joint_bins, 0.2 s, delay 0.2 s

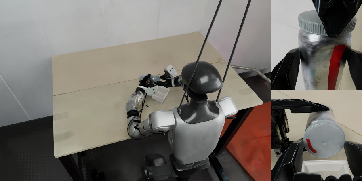R joints -39 -5 11 -21 7 68 24, 352 30 133, 64 67 -39, 71 -71 -5, 49. L joints -28 28 -7 16 36 -33 -17, 383 65 117, 74 -68 -3, -28 -26 -93, 54. Camera -409 336 944, 65 -15 -74, -22 -97 0

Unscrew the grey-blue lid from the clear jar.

128 128 128 128 128 128 128 194 128 128 128 126 127 132 127 38
